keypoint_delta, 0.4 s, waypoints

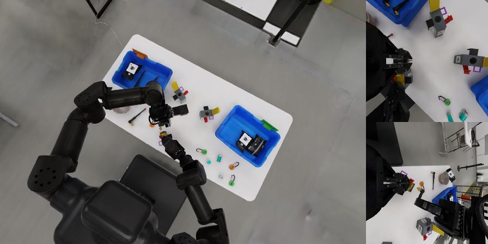R -110 1060 91, -50 70 51, 71 -1 71, 0. L -92 1060 186, 6 100 -2, 24 -3 -97, 12. Camera 1152, 0 98 17, 100 0 0

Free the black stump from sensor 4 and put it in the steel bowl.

R501504498501502498501502498 L433478533527496508537497484
